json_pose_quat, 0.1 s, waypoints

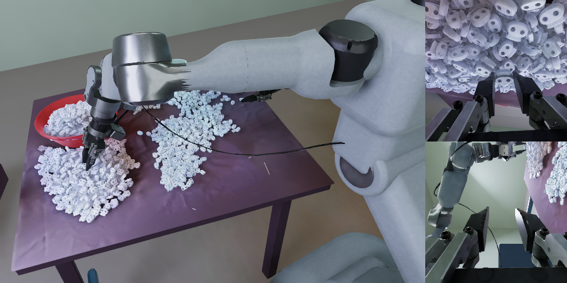R 384 151 190, -15 99 1, 0 1 -100, 34. L 438 661 71, 8 44 -89, -99 -8 -13, 21. Camera -405 691 784, 68 -37 -64, -47 -88 0
{"right": {"position": [0.384, 0.151, 0.190], "rotation": [0.707, -0.703, -0.053, 0.053], "gripper": 0.034}, "left": {"position": [0.438, 0.661, 0.071], "rotation": [0.196, -0.726, 0.649, 0.119], "gripper": 0.021}}

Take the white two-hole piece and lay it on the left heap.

{"right": {"position": [0.385, 0.151, 0.190], "rotation": [0.707, -0.704, -0.052, 0.053], "gripper": 0.035}, "left": {"position": [0.437, 0.666, 0.056], "rotation": [0.191, -0.727, 0.649, 0.119], "gripper": 0.014}}
